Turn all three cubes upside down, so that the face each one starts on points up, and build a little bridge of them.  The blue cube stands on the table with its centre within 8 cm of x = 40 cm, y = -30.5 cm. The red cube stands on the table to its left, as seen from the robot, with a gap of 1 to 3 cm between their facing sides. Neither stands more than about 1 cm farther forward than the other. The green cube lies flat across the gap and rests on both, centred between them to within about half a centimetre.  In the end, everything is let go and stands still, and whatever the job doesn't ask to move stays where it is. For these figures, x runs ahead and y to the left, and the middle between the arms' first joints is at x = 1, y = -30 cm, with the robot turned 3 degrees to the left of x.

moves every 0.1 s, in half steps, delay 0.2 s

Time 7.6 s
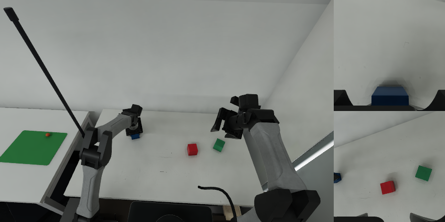C546 R563650358474579555591540487074 L454713399484589543596505526046

R439514483458504538500 L504414504513506487490
R451512483466502532500 L504418498513506485490
R451512485464502532500 L515404489523508477490
R447510489462502534500 L529408476528512468490
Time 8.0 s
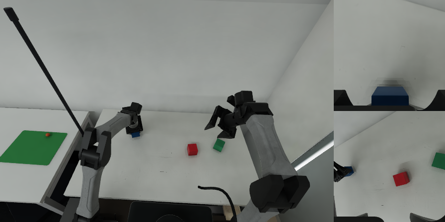C546 R555650359460580544583552479074 L455708400486588546597502526046

R442508495460502538500 L544422464534514462490
R438510493458504540500 L557426471540516458490
R437508491458504540500 L567426480546516454490
R437504491458504540500 L573422486547516451490
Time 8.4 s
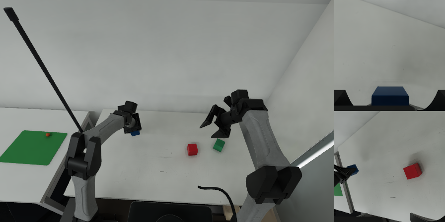C546 R549649360449578535574561472074 L457697394499584554597488521046

R440500495458504540500 L579418486549516451490
R440500497458504542500 L583412482549516451490
R440500499458504542500 L581410480551516451490
R440500499458502542500 L577408478551516449490
